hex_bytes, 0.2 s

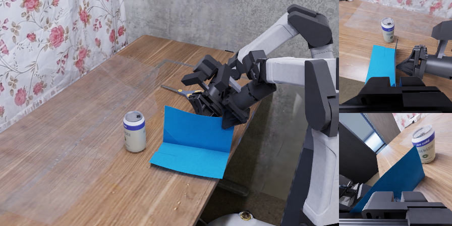R 106 672 855, -52 43 -74, -51 54 67, 0. L 166 622 820, -64 73 22, 25 -7 97, 2. Camera 732, 0 57 82, 100 0 0

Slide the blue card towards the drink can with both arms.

8357848F77E0809812FFF83F6EF8047DB80981EFFF
